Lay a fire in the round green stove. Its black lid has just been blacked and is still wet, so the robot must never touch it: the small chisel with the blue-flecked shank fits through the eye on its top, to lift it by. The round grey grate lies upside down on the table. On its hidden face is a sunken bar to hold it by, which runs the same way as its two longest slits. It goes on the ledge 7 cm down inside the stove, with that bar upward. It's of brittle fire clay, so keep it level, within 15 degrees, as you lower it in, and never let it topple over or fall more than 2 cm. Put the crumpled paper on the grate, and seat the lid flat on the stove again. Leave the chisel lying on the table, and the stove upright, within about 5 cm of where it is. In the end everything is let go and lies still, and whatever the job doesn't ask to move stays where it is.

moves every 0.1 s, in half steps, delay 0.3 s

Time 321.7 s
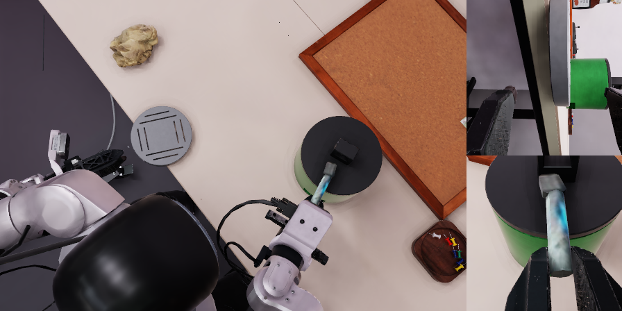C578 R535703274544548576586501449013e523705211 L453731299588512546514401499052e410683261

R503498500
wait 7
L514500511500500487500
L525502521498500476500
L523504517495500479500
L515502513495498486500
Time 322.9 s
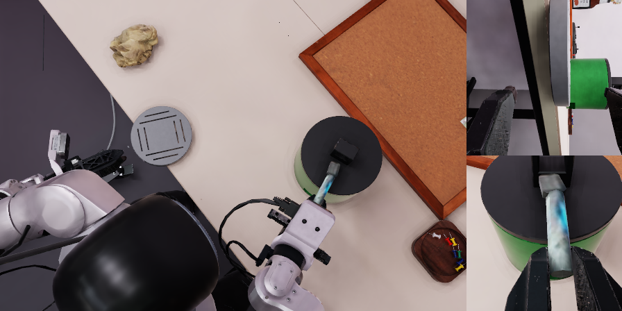C578 R536702275546547576586500448013e523705211 L453731299588512546513401499052e410684261

L516500512497498490500
L519500514499498492500e514522495
L514500511e513518490
L512500507
L514500508
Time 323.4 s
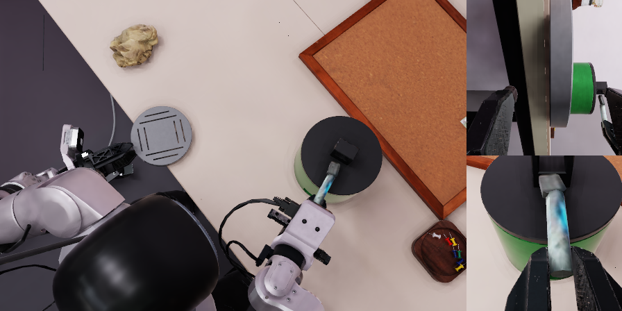C578 R536702275546547576586501448013e523705211 L458731303588500547500400500052e413689264

L518498509
L520498510
L514496508
L510496507
L506496505
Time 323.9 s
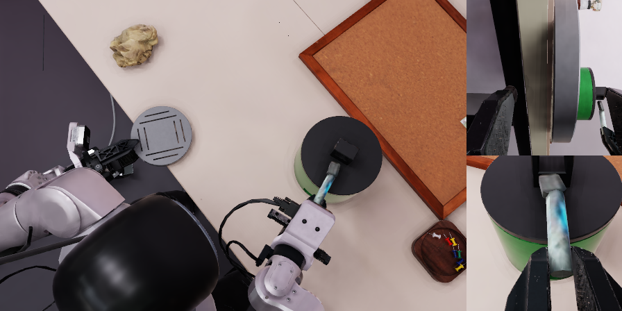C578 R536702275546547576586501448013e523705211 L460732304589501546501400502052e414691263

L504496505502500497460
L504496505502500497460
L504496505501500498463
L503496502501500498482
L503500502500500500488
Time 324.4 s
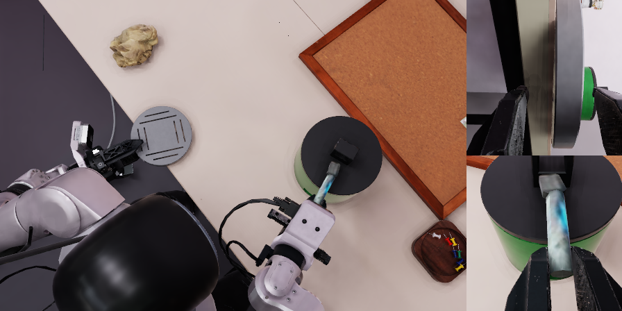C578 R536702275546547576586501448013e523705211 L462732305589501546501400501018e414692263

L503500502500500500488
L503500502500500500488
hold
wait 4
L500496503
L499492502
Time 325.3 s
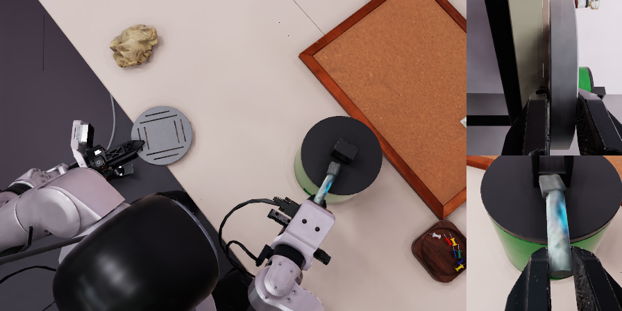C578 R536702275546547576586501448013e523705211 L462732305589500546500400500013e414692263

L500480500
L499470502
L513450512527500510490
L529434524553500522490e501488466
L539432531578502533490e509498462
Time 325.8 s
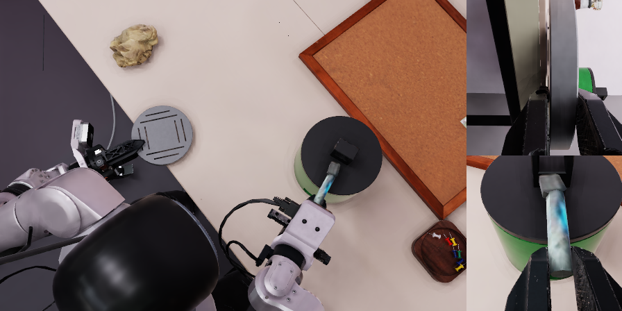C578 R536702275546547576586501448013e523705211 L462730305589503546502400502013e414691261

L541438533587504540490
L533450529591504545490
L529456524592502543490
L524464518591502542490
L520470513591504542490
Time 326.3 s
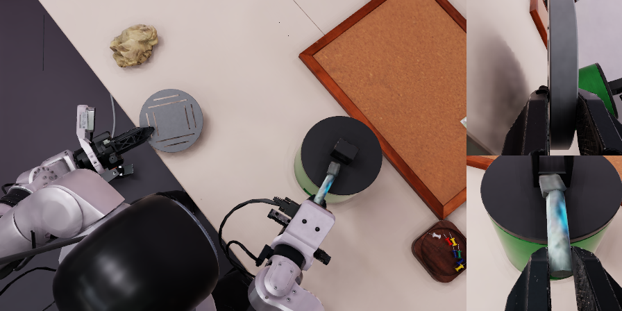C578 R536702275546547576586501448013e523705211 L468720310588502547522410462013e414689256

L517476507591506542490
L514478505592506543490
L509486502594508542490
L507490498592510541490
L503496492591516538490
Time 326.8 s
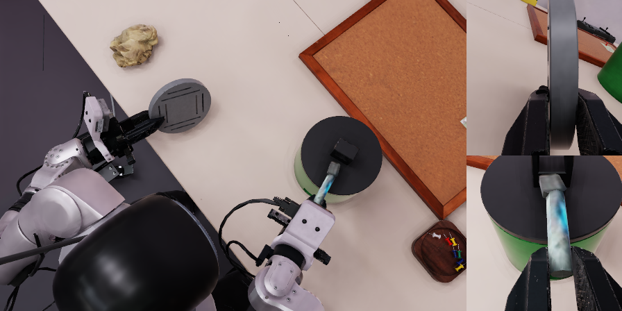C578 R536702275546547576586501448013e523705211 L472715314588500547545469416013e419694254

L500500487590518539490
L493506485591518538490
L490510483591518538490
L485518479591516538490
L481526476590514539490
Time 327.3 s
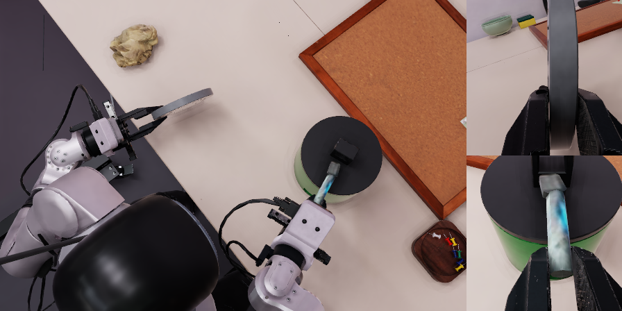C578 R536702275546547576586501448013e523705211 L472714314592497538536540416013e424700257

L471536469589508538490
L465546464587502537490
L464556458579502534490e453464486
L460560460580502529490e454460481
L454552461579502528490
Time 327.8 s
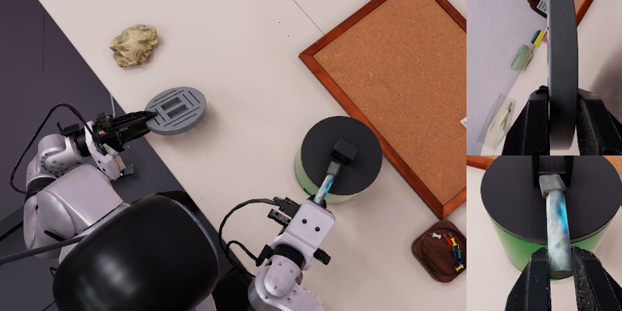C578 R536702275546547576585501448013e523705211 L469717312594499533517587453013e428704262

L470532456571510522490
L495512469543512509490
L504502491516506502490
hold
hold
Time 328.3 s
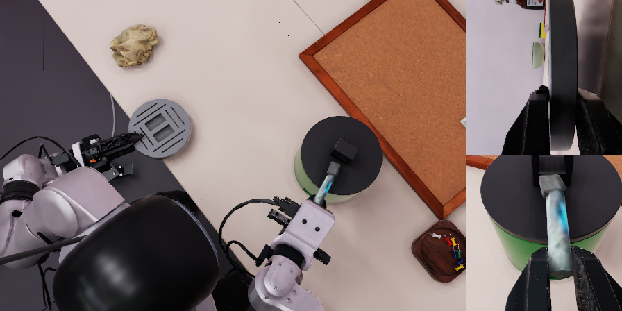C578 R536702275546547576585501448013e523705211 L462727306593502536500600495013e421698259

hold
hold
L498506496
L498512496
L497518498
L497520498
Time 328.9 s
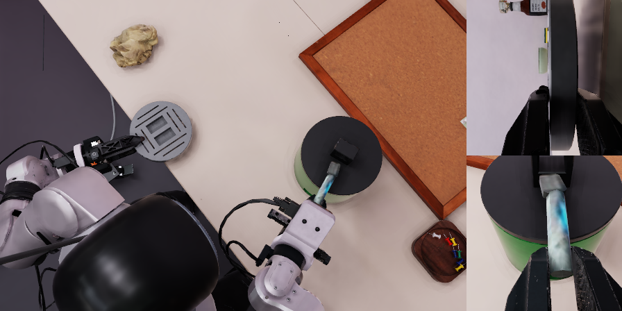C578 R536702275546547576585501448013e523705211 L462727305594500534500600500013e420698259

L500514500
L500514500e489492514
L502514501e489492519
L500510503
L500506500
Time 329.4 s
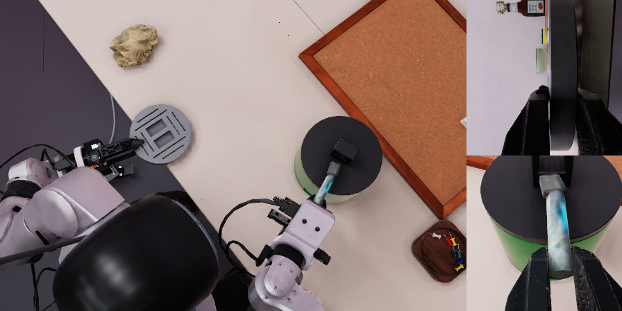C578 R536702275546547576585501448013e523705211 L462730304594501533499600499013e420697261

hold
L500502503498498499530
L500502503498498499530
L500502503500498500523
L500502500500498500505
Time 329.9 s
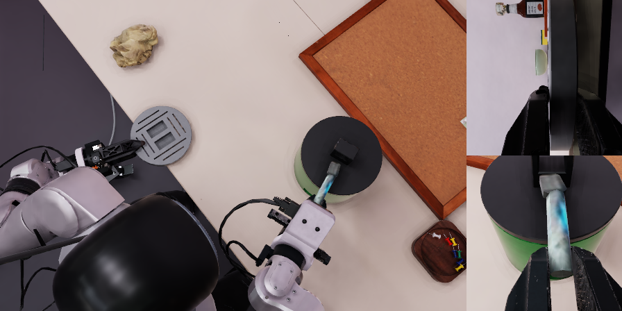C578 R536702275546547576585501448013e523705211 L462731304594500534500600500016e418696263

hold
hold
hold
hold
hold
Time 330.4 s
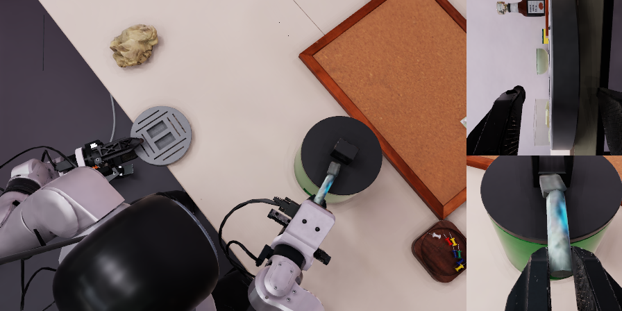C578 R536702275546547576585501448013e523705211 L462731305594500534500600500042e418696263

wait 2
L482502494
L464502488
L453502483
L450504480e477476518
L468504486e483480517
L484502495
L498490496495500506500
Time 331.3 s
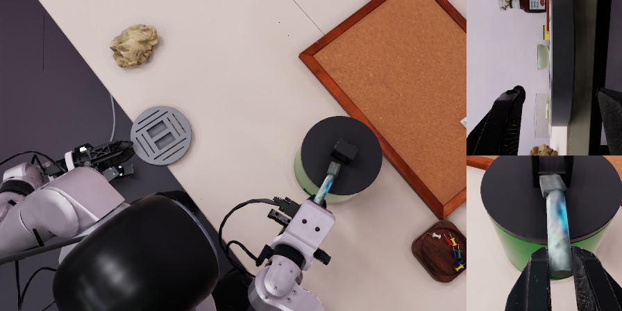C578 R536702275546547576585501448013e523705211 L455731302594500534500600499042e416694263

L497480498494504515500
L500456500491510528500
L504440505489512539500
L520436507474510545500e462400487
L536438512463504547500e472400501
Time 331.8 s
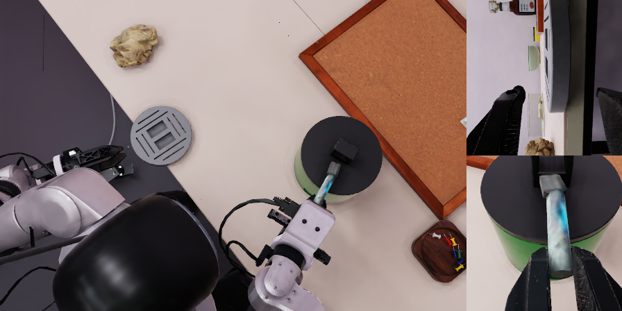C578 R536702275546547576585501448013e523705211 L452730301594508533492600497042e412688263

L558460516447490541500
L573478516438478534500
L576494519433470530500
L572502513427466531500
L568506513425466534500
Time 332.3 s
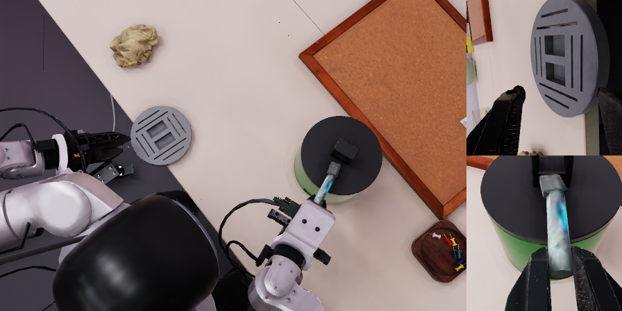C578 R536702275546547576585501448013e523705211 L457721302583550523456585471042e406670263

L567506510424466536500
L563508509425468541500
L557510507427472545500
L532514504444502546500
L509518504461532543500
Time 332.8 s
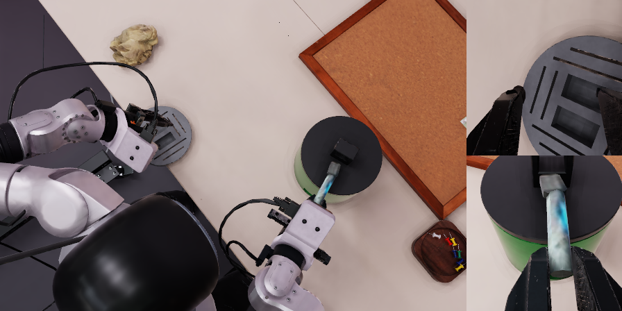C578 R536702275546547576585501448013e523705211 L476721307561579501450539423042e410667285

L490514507487558528495
L481510509503572512495
L472510504512580504494
L476504512520586500500
L476504512522588501500
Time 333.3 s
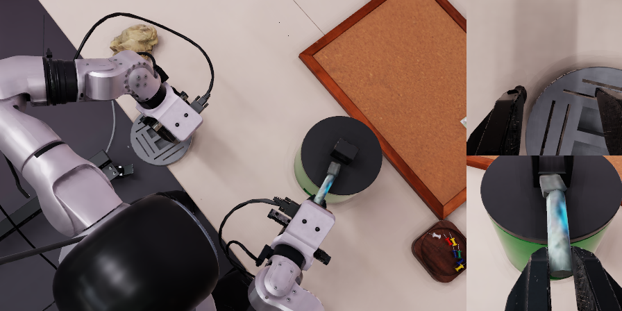C578 R536702275546547576585501448013e523705211 L481723306536588469429504429039e424665307

L475504514522588501500
L474504515522588501494
L475504517522586501494
L477502518522586501494
L477502518523586499500e528498516
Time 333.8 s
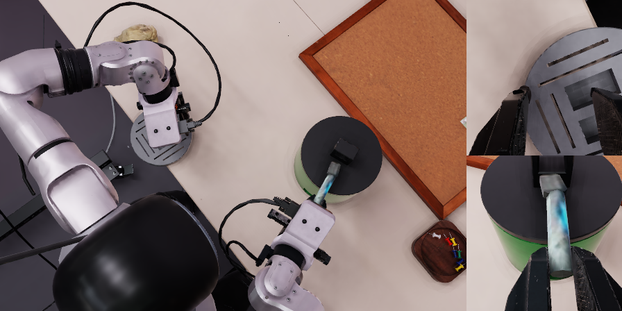C578 R536702275546547576585501448013e523705211 L475724306511592461401509493033e429669310

L476502519523586499500e528490516
L474502518522586501500
L479502515517576500495
L485500517517568500495
L493498517516550499500
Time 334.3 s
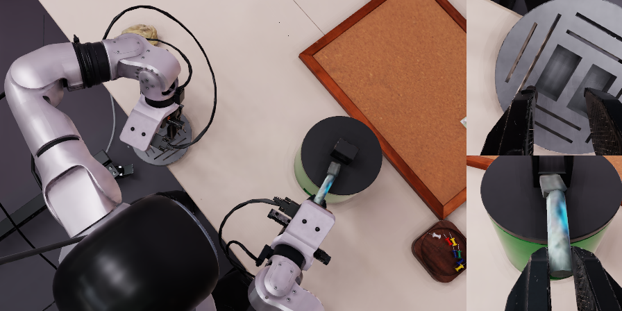C578 R536702275546547576585501448013e523705211 L470726307489596473417506556027e434671313

L498496516512538497500e512480507
L501494516510522497500e508476506
L500496513508510499500
L504498508
L508494513505502496500
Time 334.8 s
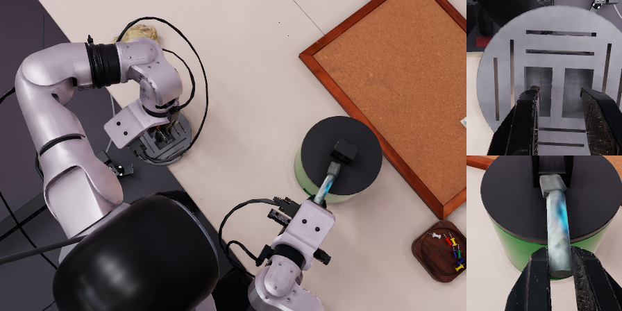C578 R536702275546547576585501448013e523705211 L467726308481597486443501582023e437672314

L509494514506500495500
L509492514506500495500
L509492514508500496500
L511492516508500496500
L511492516508500496500
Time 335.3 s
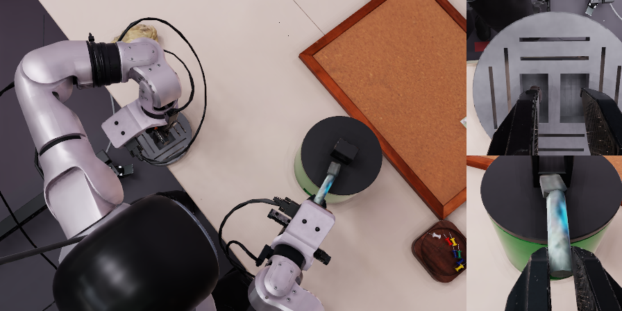C578 R536702275546547576585501448013e523705211 L466727307480597484444502583023e437670314

L511492516506500495500
L511492516506500495500
L511492516506500495500
L510492517508500496500
L511492516508500496500
L511492516508500496500
L511492516506500495500
L509492514506502495500
L509492514506502495500
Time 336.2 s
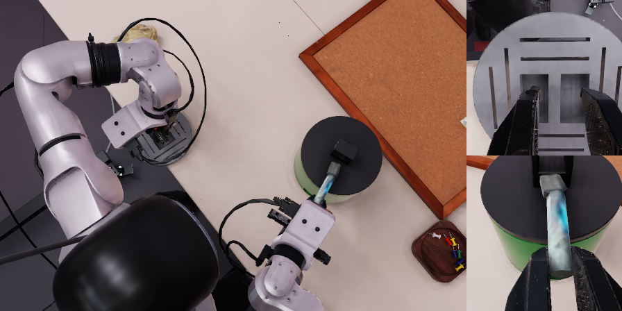C578 R536702275546547576585501448013e523705211 L467727307480597485444502583023e437670314

L510492517508500496500
L510492517508500496500
L510492517508500496500
L509492514506500495500
L509492514506500495500
L511492516508500496500
L511492516508500496500
L511492516508500496500
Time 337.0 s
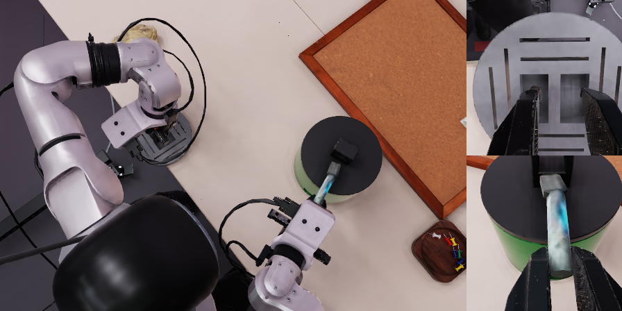C578 R536702275546547576585501448013e523705211 L466727307480597484444502583023e437670314

L509494514505500496500
L509494514505500496500
R500498503500502500490 L509494514505500496500
R502498504500506500490 L510492513506502495500
R500496507500508500490 L510492513506502495500
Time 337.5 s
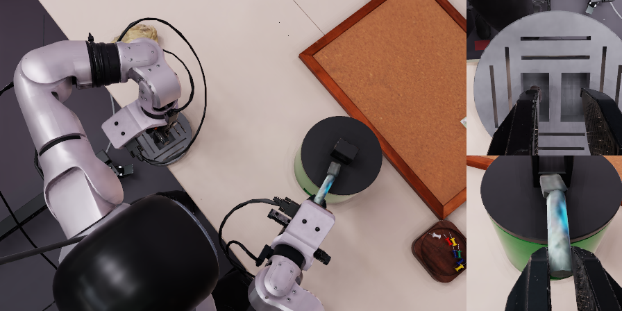C578 R536702275546547576585501448013e523705211 L467727307480597485443502582023e437670314

R500496507500508500490e516490505 L510492513506502495500
R501496508e521484498 L511492516508500496500
R503498510 L511492516508500496500
R506498512 L509492514506500495500
R509498512 L509492514506500495500
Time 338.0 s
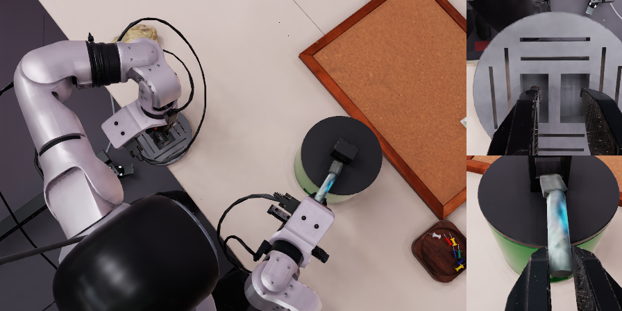C578 R536702275549547573583500444013e524704212 L467727307480597484444502583023e437670314

R509498514 L511492516506502495500
R511498516e518486503 L511492516508502496500
R509498512e518486499 L511492516508502496500
R509498512 L509494514507500498500
R508496516 L509494514505500496500
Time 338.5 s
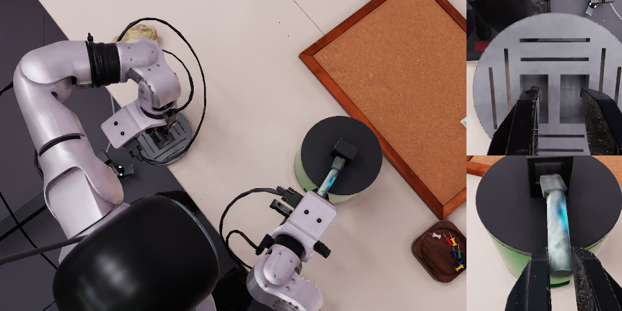C578 R537702278549548573583501444013e526703213 L467726307481597485444502583023e437670314

R510496513 L510494513505500496500
R510496513 L510492513506500495500
R512494514 L510492513506500495500
R510494513 L512492514506500495500
R510494513 L511492516506500495500
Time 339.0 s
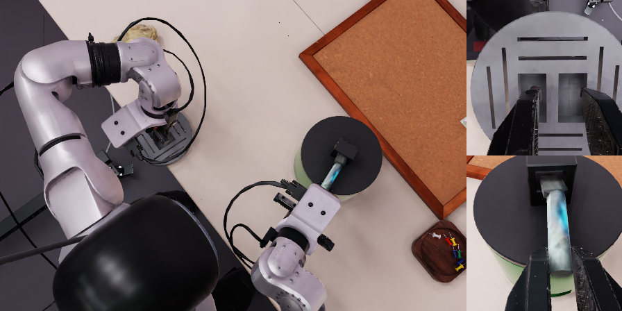C578 R539702280549548573583501444013e528701214 L466727307480597485444501583023e437670314

R511496516 L511492516506500495500
R510494513 L511492516506500495500
R510496513e512488504 L511492516506500495500
R511494516e512488507 L511492516506500495500
R510494513 L509494512505500496500
